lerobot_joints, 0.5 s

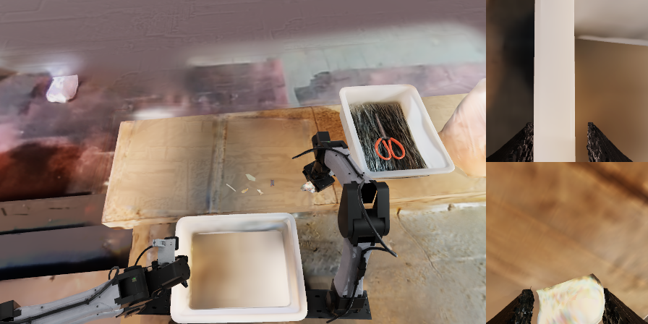R joints 3 125 93 -59 0 62, 402 -288 14, -3 -1 -100, -86 -50 3, 51. L joints -66 46 18 -42 -21 -70, 119 189 27, 46 -15 -88, 7 -98 20, 39. Camera 17 -42 922, 47 3 -88, 2 -100 -2
{"right_j1.pos": 3.2, "right_j2.pos": 124.6, "right_j3.pos": 92.6, "right_j4.pos": -59.4, "right_j5.pos": 0.3, "right_j6.pos": 62.3, "right_grip.pos": 54, "left_j1.pos": -66.1, "left_j2.pos": 45.6, "left_j3.pos": 17.5, "left_j4.pos": -41.9, "left_j5.pos": -21.3, "left_j6.pos": -69.7, "left_grip.pos": 42}

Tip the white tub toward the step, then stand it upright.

{"right_j1.pos": 3.2, "right_j2.pos": 124.8, "right_j3.pos": 92.7, "right_j4.pos": -60.2, "right_j5.pos": 0.4, "right_j6.pos": 62.3, "right_grip.pos": 45, "left_j1.pos": -66.1, "left_j2.pos": 45.6, "left_j3.pos": 17.5, "left_j4.pos": -41.9, "left_j5.pos": -21.3, "left_j6.pos": -69.7, "left_grip.pos": 41}
